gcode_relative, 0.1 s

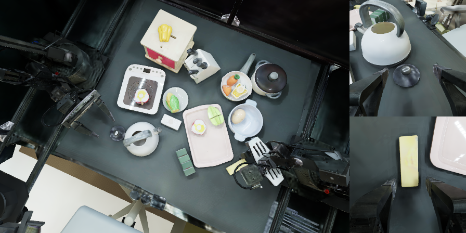R -71 -251 25, -28 23 -93, 61 79 1, 43. L -157 258 61, -31 -91 -29, -95 33 0, 66. Camera -120 8 721, 14 6 -99, 40 -92 0

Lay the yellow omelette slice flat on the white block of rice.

T1 G91 G1 X-0.3 Y-0.2 Z-1.7 A0.0 B0.0 C0.0 S42.3
T2 G91 G1 X-0.4 Y-0.2 Z-0.1
